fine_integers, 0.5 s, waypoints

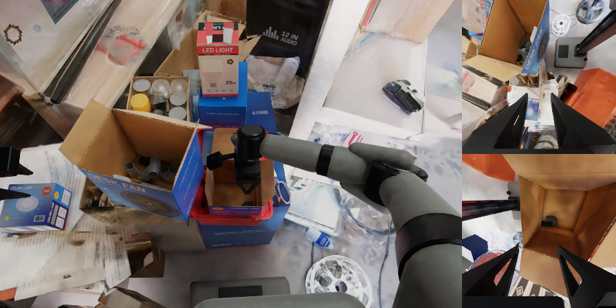R 380 -13 240, -32 0 -95, 95 -1 -32, 69. L 275 419 526, 18 -41 -89, -98 -6 -17, 40. Camera 44 49 1023, 48 -3 -87, -5 -100 0
38035,-1344,24001,-20507,-20348,3383,6894,27484,41920,52618,20776,-20264,6342,3977

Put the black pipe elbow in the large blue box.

37495,-1570,18319,-20810,-19751,3279,7788,27493,41936,52631,20769,-20294,6353,4008
